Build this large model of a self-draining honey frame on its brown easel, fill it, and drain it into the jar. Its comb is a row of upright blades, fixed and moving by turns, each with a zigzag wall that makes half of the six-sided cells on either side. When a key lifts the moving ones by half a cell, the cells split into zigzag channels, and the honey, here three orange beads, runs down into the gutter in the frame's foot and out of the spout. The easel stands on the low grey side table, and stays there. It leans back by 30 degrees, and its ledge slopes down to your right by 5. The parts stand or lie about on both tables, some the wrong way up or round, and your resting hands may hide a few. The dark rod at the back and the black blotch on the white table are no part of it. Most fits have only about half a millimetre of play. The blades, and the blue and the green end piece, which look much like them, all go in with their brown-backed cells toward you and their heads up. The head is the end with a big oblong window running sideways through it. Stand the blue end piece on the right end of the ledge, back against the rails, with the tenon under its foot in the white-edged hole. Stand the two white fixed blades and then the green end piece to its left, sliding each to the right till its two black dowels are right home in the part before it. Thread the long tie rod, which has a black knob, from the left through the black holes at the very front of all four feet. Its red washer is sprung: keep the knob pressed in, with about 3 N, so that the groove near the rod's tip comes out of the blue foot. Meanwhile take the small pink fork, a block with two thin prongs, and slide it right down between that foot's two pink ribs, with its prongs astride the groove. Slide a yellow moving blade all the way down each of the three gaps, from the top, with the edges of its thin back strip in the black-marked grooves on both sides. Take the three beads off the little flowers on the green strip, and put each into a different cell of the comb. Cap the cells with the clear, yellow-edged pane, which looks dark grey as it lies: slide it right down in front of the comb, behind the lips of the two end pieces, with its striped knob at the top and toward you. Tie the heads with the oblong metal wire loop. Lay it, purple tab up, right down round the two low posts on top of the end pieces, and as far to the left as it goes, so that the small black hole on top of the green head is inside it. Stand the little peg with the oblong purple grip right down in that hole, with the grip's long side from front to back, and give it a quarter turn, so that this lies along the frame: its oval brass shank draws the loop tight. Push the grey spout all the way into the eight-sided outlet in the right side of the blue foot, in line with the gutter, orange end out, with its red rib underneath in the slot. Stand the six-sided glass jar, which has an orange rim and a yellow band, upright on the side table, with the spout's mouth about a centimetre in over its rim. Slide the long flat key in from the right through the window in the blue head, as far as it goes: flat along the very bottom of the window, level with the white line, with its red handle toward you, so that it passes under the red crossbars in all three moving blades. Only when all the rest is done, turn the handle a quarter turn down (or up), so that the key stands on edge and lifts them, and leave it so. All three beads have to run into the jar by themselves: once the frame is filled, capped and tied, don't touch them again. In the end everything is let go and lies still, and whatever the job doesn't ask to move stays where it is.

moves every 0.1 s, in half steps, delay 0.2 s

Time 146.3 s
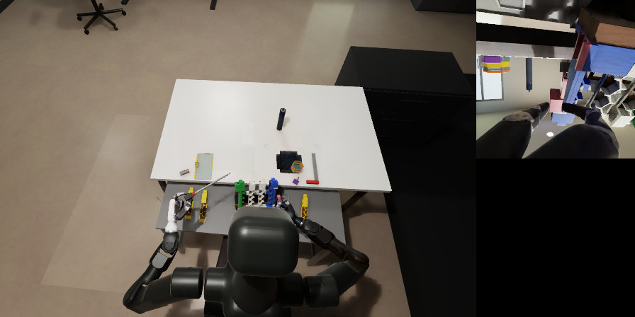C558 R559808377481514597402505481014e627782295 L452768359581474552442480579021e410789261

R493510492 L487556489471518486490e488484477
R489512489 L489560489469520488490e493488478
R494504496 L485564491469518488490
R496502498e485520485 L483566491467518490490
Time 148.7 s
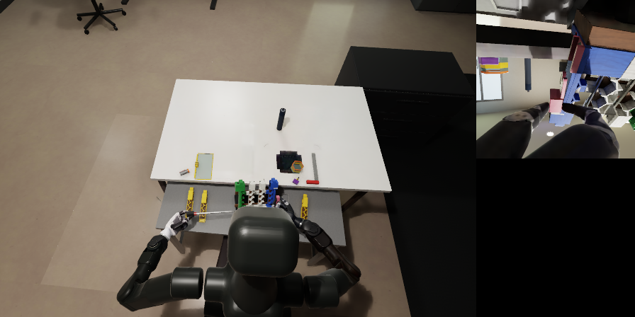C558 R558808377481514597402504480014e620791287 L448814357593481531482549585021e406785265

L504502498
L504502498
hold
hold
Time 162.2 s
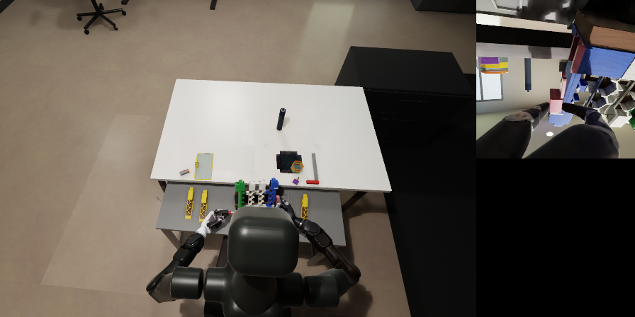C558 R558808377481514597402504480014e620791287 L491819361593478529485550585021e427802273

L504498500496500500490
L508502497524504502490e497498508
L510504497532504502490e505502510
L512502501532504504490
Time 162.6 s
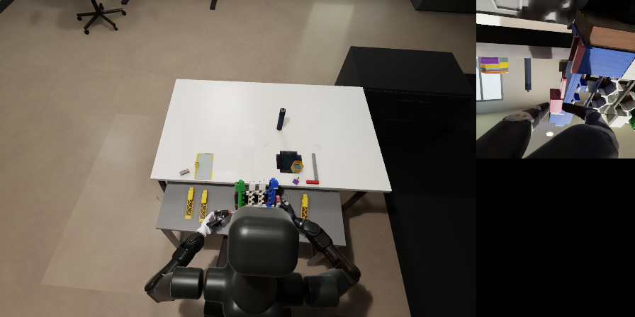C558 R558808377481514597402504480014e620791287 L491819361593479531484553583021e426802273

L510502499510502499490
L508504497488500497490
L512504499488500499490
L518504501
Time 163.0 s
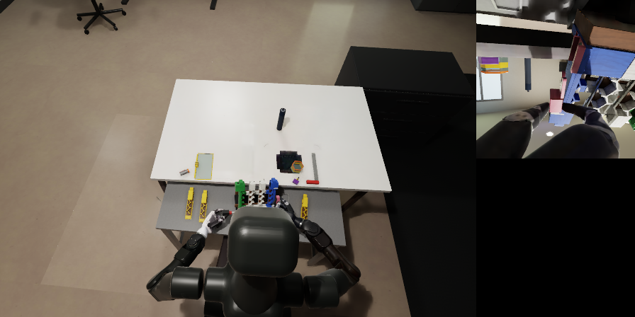C558 R558808377481514597402504480014e620791287 L492819361593477528484545588021e427802274

L520504501
L518502501
L500500500500500500490
hold
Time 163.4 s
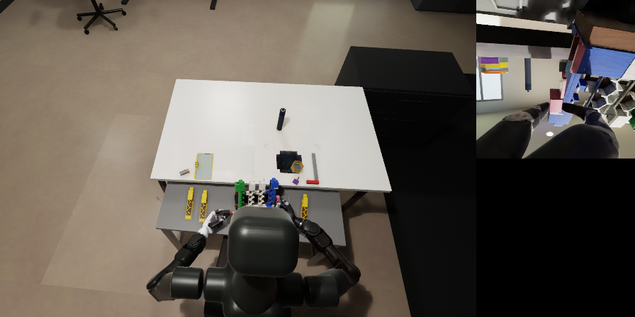C558 R558808377481514597402504480014e620791287 L493819361593477529484546587021e427802274

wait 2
L504500496
L505500490
L503500492
L504500494
L502500496
L502500496
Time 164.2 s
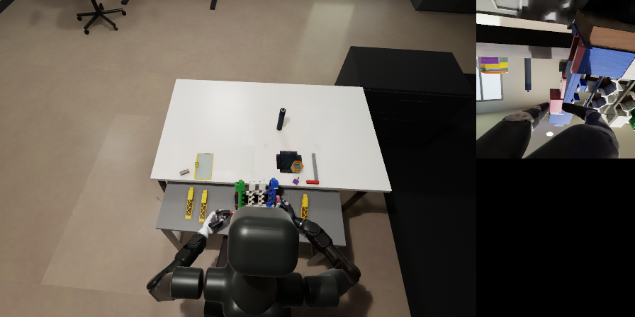C558 R558808377481514597402504480014e620791287 L493819361593478530483546587021e427803274

L502498496
L502500496
L502500496
L502500496
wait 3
L506500500
L510502501
L514502501
L516502501
L518502501
L520504501
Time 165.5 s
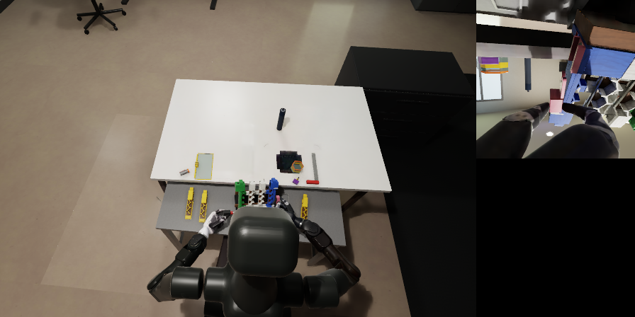C558 R558808377481514597402504480014e620791287 L494819361593478530483546587021e428803274

L520504501
L500500500500500500490
L500500500
hold
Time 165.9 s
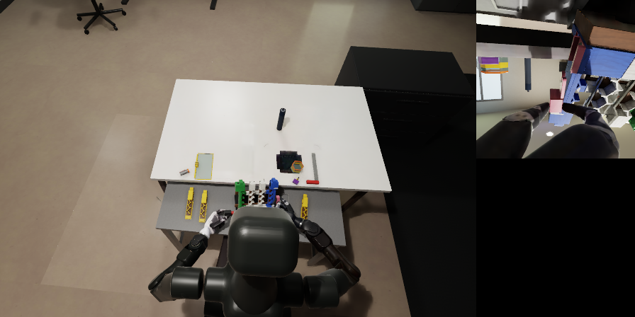C558 R558808377481514597402504480014e620791287 L495819361593477530483546587021e429803274

hold
L504498500
L506498498
L508500499
L508502501
L510502501
L510502499
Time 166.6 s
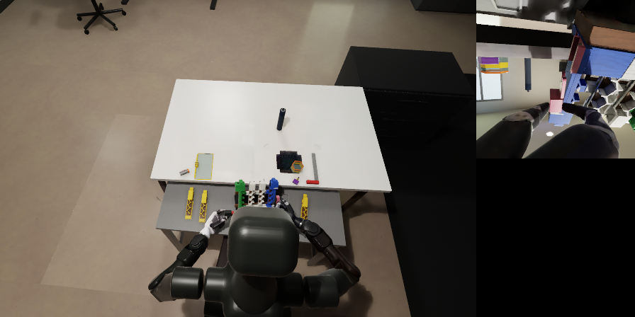C558 R558808377481514597402504480014e620791287 L495819361593477530483545587021e429803274

L512504499
L512504499
L512504499
L514504499
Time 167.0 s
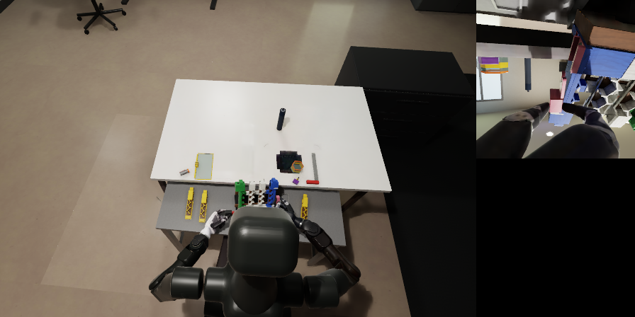C558 R558808377481514597402504480014e620791287 L495819361593477530482545588021e429804274

L514504499
L514504499
L514504501
L514504501
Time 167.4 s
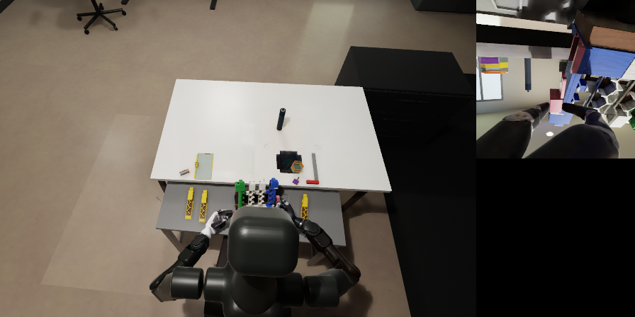C558 R558808377481514597402504480014e620791287 L496819361593477530482545588021e430804274

L514504499
L514504499
L514504499
L514504499
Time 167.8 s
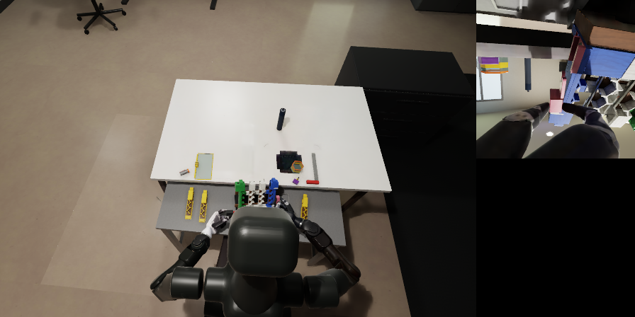C558 R558808377481514597402504480014e620791287 L497819361593477530482545588021e430804274

L514504499
L516504499
L516504499
L516504501
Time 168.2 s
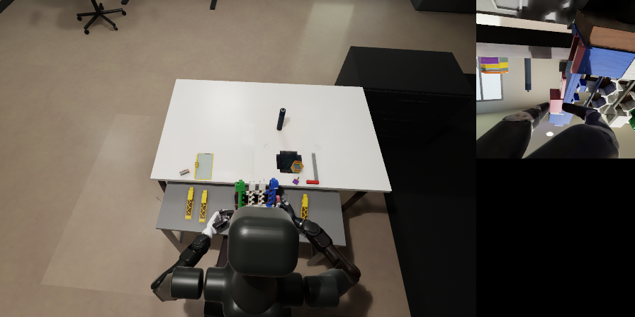C558 R558808377481514597402504480014e620791287 L498819361593477530482545588021e431804274

L516504501
L516504499
L514506499
L514506499
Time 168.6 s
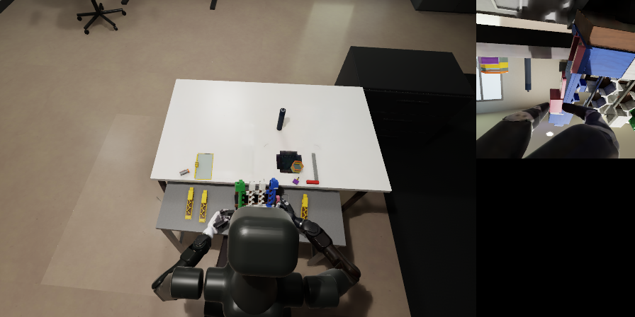C558 R558808377481514597402504480014e620791287 L499820361593477530482545588021e432805275

L516504499
L516504499
L514506499
L514506499
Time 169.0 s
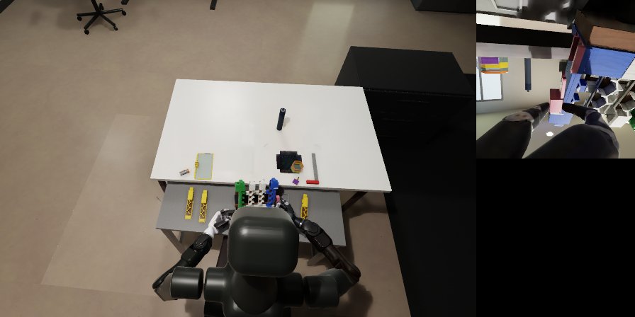C558 R558808377481514597402504480014e620791287 L500820361593477530482545588021e432805275

L516504499
L516506499
L516506499
L516506499
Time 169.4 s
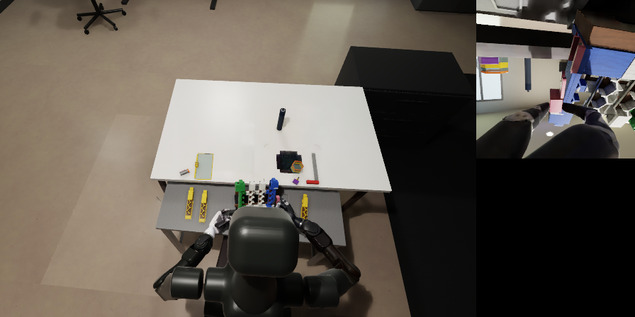C558 R558808377481514597402504480014e620791287 L501820361592477530482545588021e433805275

L514506499
L514506499
L516506499
L516506499
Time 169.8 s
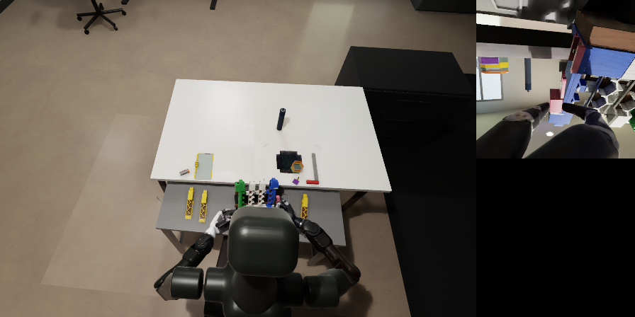C558 R558808377481514597402504480014e620791287 L501820361592477530482545588021e434806275

L514506499
L512506499
L512506499
L510506497
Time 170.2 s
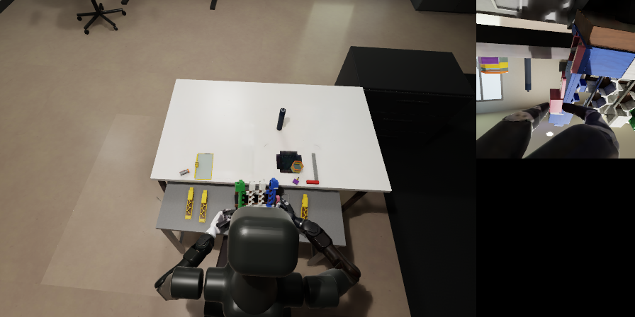C558 R558808377481514597402504480014e620791287 L502820362592477530482545588021e434806276

L510506497
L510506497
L508504497
L506504498
L506504498
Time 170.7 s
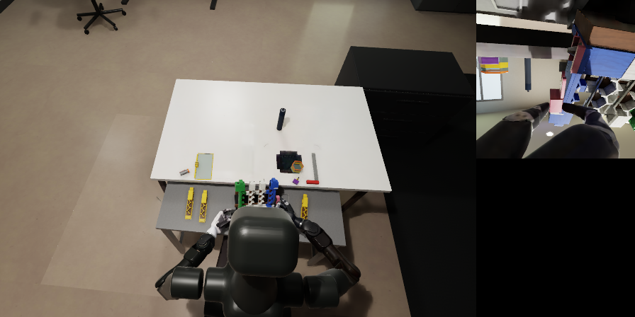C558 R558808377481514597402504480014e620791287 L503820362592477530482545588021e435806276

L506504498
L504504498
L504504498
L504504498
L504504498
L506502498
L506502498
L508502497
L506502498
L504502498
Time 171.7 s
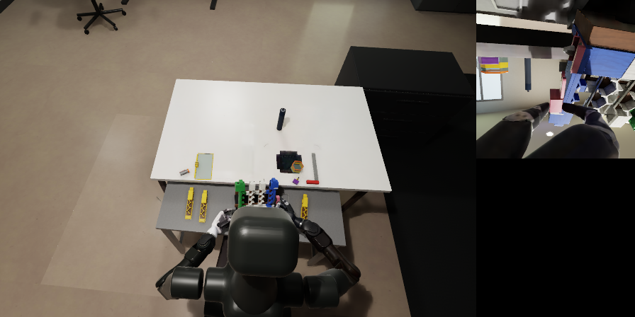C558 R558808377481514597402504480014e620791287 L504820362593477530482545587021e435806276

L504502498
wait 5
R500504498498502502491
R500508494494502504491
R497510492492504505491
R499510492492504503491
R499512492
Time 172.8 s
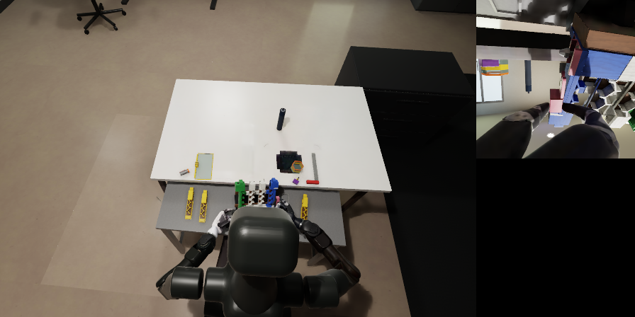C558 R558809376482516597402502481014e620792286 L504820362593477530482545587021e435806276

R501514492
R501514492
R500514494
R496514494
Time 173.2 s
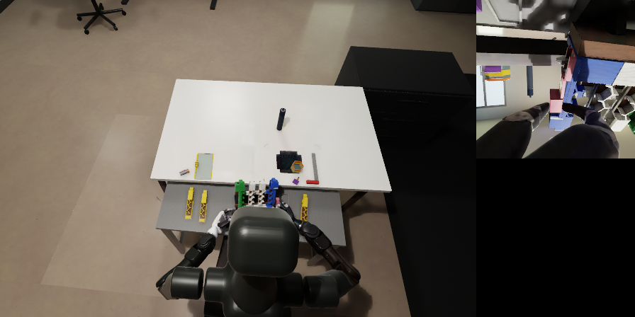C558 R558811375483518597402501482014e620792285 L504820362593477530482545587021e435806276

R493514492
R493516490
R495518490
R497518490
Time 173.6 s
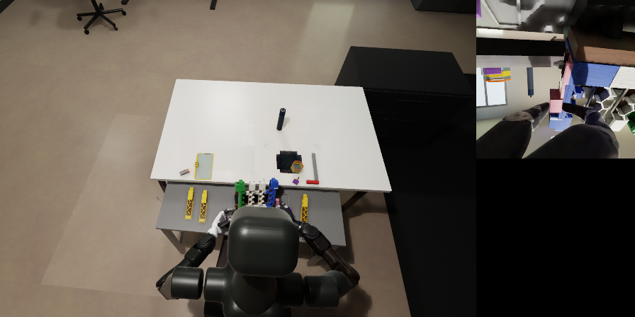C558 R558812374483517597402500482014e619793284 L504820362593477530482545587021e435806276

R497518490
R497520490
R497518492
R497518492
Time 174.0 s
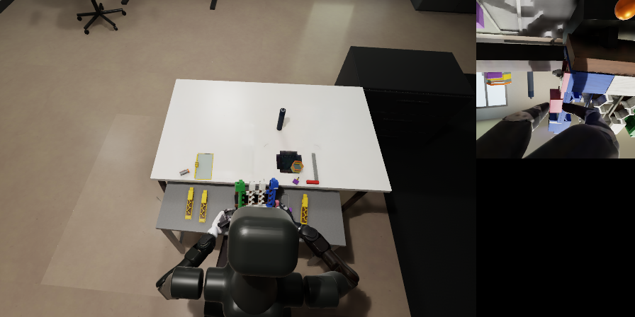C558 R558814373483517597402500483014e618794283 L504820362593477530482545587021e435806276

R497518490e489512489
R497518492e489510489
R497516492
R498510496
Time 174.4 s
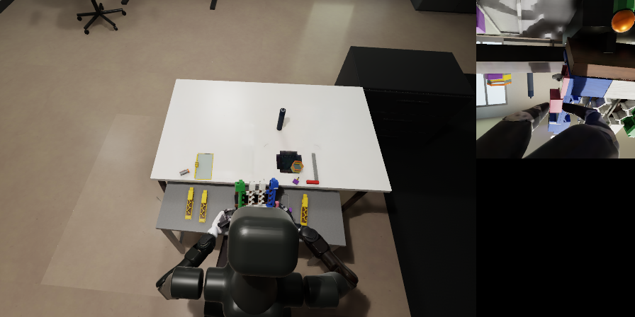C558 R558815372483517597402500483014e617795282 L504820362593477530482545587021e435806276

R498510496
R498510496
R498510496
R498508496
R498508496
R502502500
R504498502500502500491
R504498502500502500514
R504498502500502500514
R504498500500500500509
R504496502
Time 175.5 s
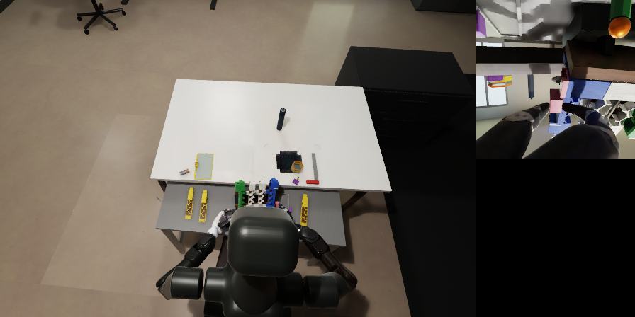C558 R558816372483517597402500483016e617795281 L504820362593477530482545587021e435806276

R504492504
R504490506
R502490504
R502492504
